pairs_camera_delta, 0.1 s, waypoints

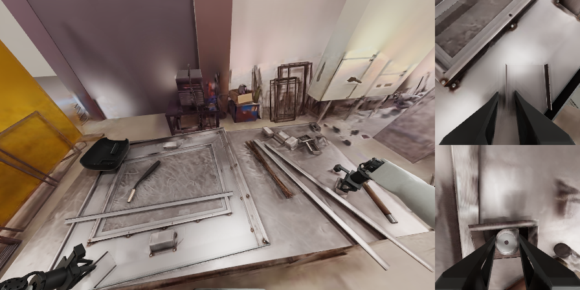R 729 239 795, -5 65 76, 76 -47 45, 41. L -515 490 559, 32 35 88, 80 40 -45, 28. Base. Camera 750, -1 -74 -67

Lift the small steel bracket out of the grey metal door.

R: position x=+0 y=+5 z=+1 rotation rx=-0.7 ry=+0.5 rz=-0.3 grip=-12 | L: position x=+1 y=+1 z=+0 rotation rx=+0.4 ry=-0.3 rz=+0.1 grip=-1 | base forward=+0 left=+0 turn_left=+0.0
